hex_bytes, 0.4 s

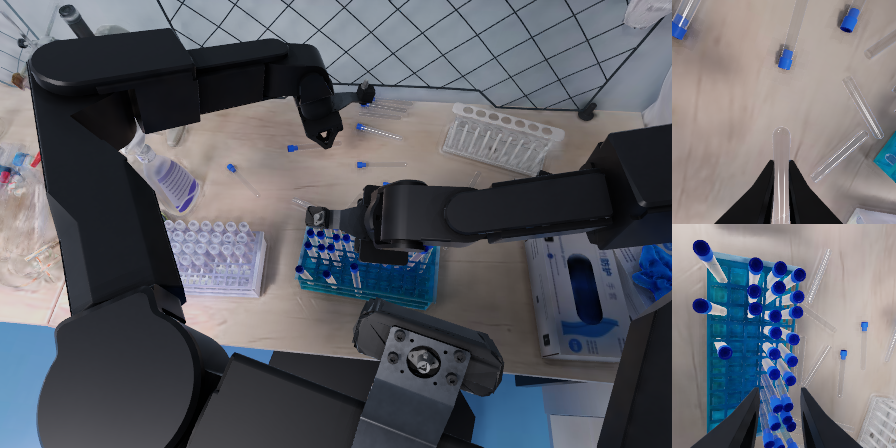R 30 543 239, -21 93 30, 9 -29 95, 29. L -42 623 470, 12 99 -8, 26 -11 -96, 10. Base. Camera 722, -3 91 42, 100 4 0

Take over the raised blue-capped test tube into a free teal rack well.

7A097580768C6B26F3B379969047F979872E63CFFF800800800
